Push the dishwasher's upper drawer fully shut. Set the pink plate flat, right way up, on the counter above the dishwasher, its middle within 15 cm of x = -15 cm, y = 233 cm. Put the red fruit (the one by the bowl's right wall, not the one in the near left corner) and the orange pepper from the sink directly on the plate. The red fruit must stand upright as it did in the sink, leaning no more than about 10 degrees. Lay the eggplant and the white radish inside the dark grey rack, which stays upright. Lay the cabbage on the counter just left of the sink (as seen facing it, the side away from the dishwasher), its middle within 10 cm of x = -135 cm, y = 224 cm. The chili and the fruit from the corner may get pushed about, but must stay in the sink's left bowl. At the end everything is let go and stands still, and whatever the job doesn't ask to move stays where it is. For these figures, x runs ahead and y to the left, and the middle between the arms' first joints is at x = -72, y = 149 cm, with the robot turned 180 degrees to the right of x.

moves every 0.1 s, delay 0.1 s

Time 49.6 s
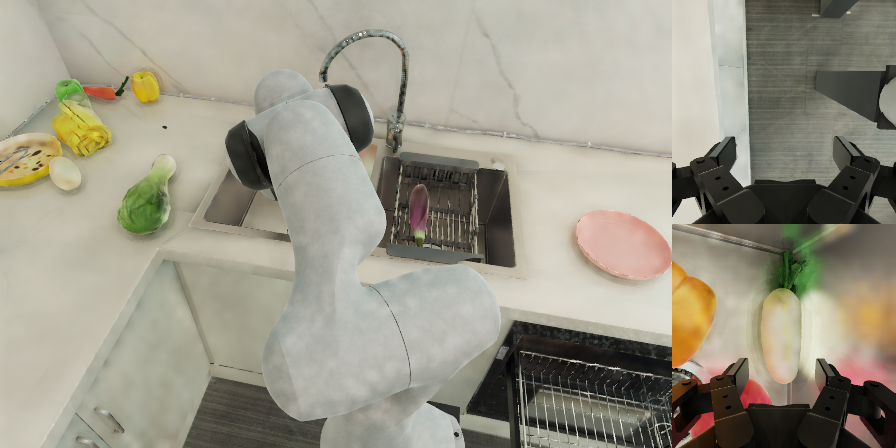C547 R503732482554584504583447483059e484605388 L405621205502600500598498482085e519537182

hold
hold
hold
R507509500499500500505
R514520500499500500505
R517527502
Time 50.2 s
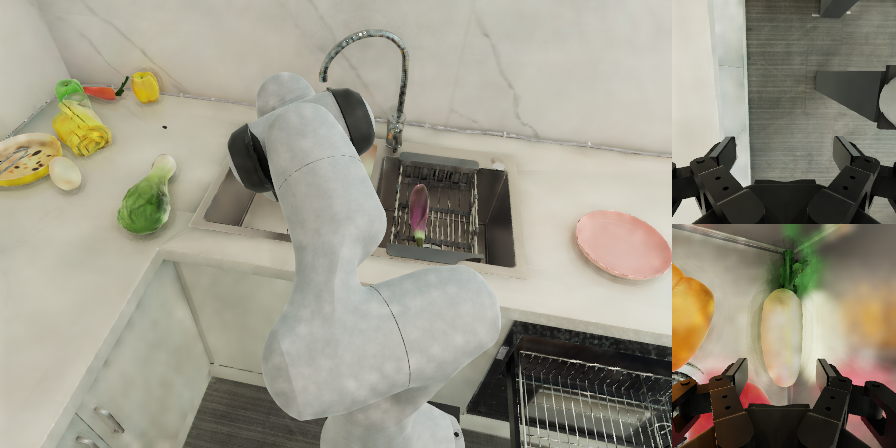C547 R505735482555584502583446484064e485608389 L405621205502600500598498482085e519537182

R513524503
R509515503
R505507502
R505507502
R505508502
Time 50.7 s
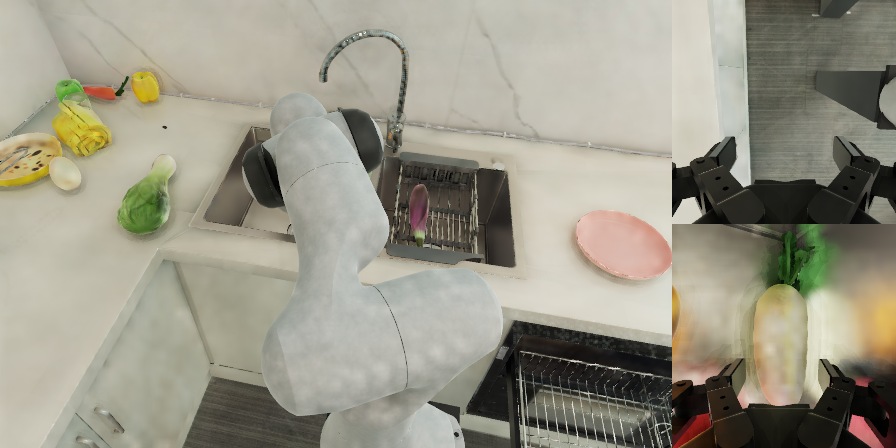C547 R510743482554584502583447484064e488616390 L405621205502600500598498482085e519537182

R506509502
R505508502
R504506502
R504506502
R505507501
